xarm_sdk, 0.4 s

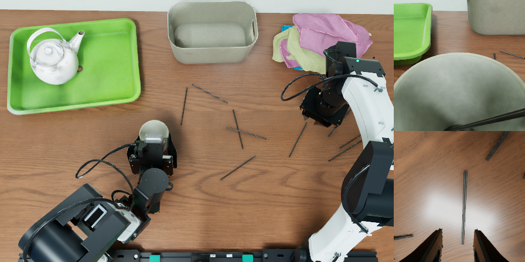R 361 -293 91, 0 0 -100, -51 -86 0, 23. L 307 118 81, 96 -4 -28, -4 -100 2, 67. Camera 44 39 904, 33 -3 -94, -1 -100 3
right.set_servo_cartesian([361.1, -293.2, 90.9, 180.0, 0.2, -30.8])
right.set_gripper_position(215)
left.set_servo_cartesian([307.3, 117.9, 81.4, 176.9, -73.6, 0.9])
left.set_gripper_position(620)

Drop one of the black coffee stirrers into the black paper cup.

right.set_servo_cartesian([360.9, -293.1, 90.9, 180.0, 0.1, -30.8])
right.set_gripper_position(211)
left.set_servo_cartesian([309.8, 98.7, 83.0, 180.8, -71.7, -27.9])
left.set_gripper_position(610)
